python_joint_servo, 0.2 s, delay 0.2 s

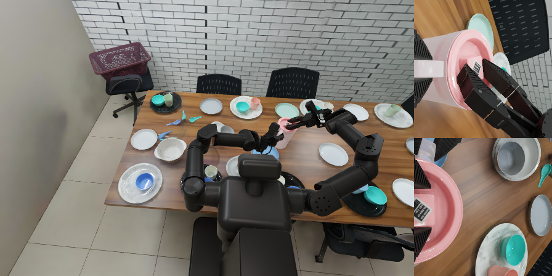R joints -122 -62 135 -76 -74 13 53, 595 -319 210, 32 61 -73, 88 -48 -1, 49. L joints 95 173 80 -89 99 9 44, 529 -261 185, 68 -57 -47, -64 -77 0, 21. Camera -294 161 1187, 60 4 -80, 7 -100 0
right.servo_j([-2.121, -1.076, 2.351, -1.333, -1.289, 0.234, 0.933])
right.gripper.move(0.049)
left.servo_j([1.655, 3.014, 1.404, -1.550, 1.733, 0.163, 0.762])
left.gripper.move(0.021)

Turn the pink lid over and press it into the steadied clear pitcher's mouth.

right.servo_j([-2.253, -1.118, 2.346, -1.353, -1.253, 0.321, 1.012])
right.gripper.move(0.050)
left.gripper.move(0.050)
